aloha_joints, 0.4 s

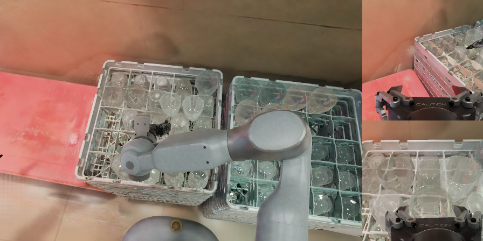R joints -144 -88 94 101 142 20 71, 497 116 799, 66 4 -75, 6 -100 0, 86. L joints 117 -38 -107 -93 -37 27 77, 297 553 944, 68 -43 -59, -50 -86 5, 101. Camera 168 -29 1667, 36 5 -93, 13 -99 0
[2.045, -0.670, -1.864, -1.630, -0.648, 0.471, 1.350, 1.00, -2.507, -1.528, 1.634, 1.759, 2.477, 0.351, 1.239, 0.85]

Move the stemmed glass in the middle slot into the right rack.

[2.045, -0.670, -1.864, -1.630, -0.648, 0.471, 1.350, 1.00, -2.504, -1.519, 1.665, 1.778, 2.453, 0.345, 1.276, 0.73]
